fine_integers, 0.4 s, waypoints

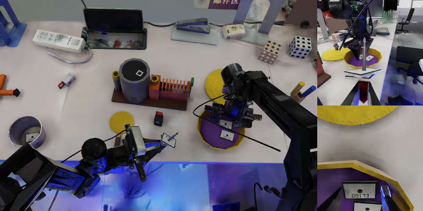R 352 -229 36, 0 0 -100, -23 -97 0, 52. L 252 -13 120, 30 -95 -5, -95 -30 -1, 14. Camera -11 8 840, 47 -2 -88, -2 -100 1
35206,-22922,3628,31199,-3583,29,5160,25207,-1266,11999,14700,-10909,14062,1427

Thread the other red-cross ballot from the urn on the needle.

35350,-22753,3502,31281,-3604,69,3097,25190,-1265,12002,14709,-10899,14072,0
